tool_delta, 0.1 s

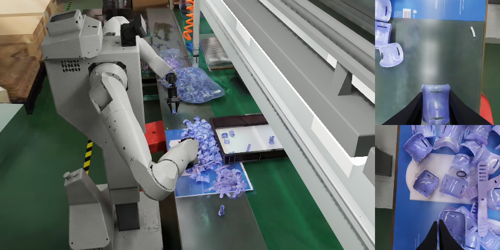R -6 1231 1419, -7 93 37, 98 -2 21, 3. L -84 1241 1961, 7 93 -37, -98 0 -18, 27. Camera 1304, 0 56 83, 100 0 0

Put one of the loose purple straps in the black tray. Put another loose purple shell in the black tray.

R499498503501500501497 L501500502501500499485
